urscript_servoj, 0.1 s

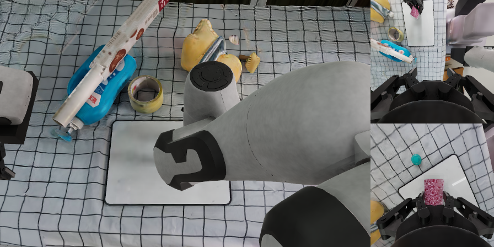R joints 16 18 6 -140 -3 157 97, 448 -62 44, -1 1 -100, -89 46 1, 51. L joints -1 -42 0 -153 0 113 44, 332 245 323, 2 0 -100, -100 0 -2, 85. Camera 118 -39 869, 44 2 -90, 5 -100 0
servoj([0.2791, 0.3116, 0.1048, -2.4360, -0.0566, 2.7425, 1.6939]) # right
rq_move(102) # right
servoj([-0.0159, -0.7271, 0.0041, -2.6696, 0.0012, 1.9646, 0.7662]) # left
rq_move(0) # left

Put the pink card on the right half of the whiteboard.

servoj([0.2989, 0.3323, 0.0975, -2.4466, -0.0850, 2.7718, 1.7004]) # right
rq_move(221) # right
